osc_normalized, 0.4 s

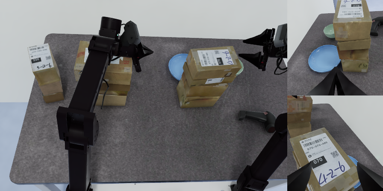R 428 -286 364, 49 73 -47, 87 -46 18, 64. L 450 51 311, 25 -88 -41, -96 -19 -19, 0. Camera -116 189 911, 53 -14 -84, -8 -99 11

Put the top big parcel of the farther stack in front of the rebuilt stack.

[-0.006, 0.290, 0.025, -0.025, 0.003, 0.111, -0.42, 0.011, 0.281, 0.061, 0.004, 0.030, 0.093, 1.00]
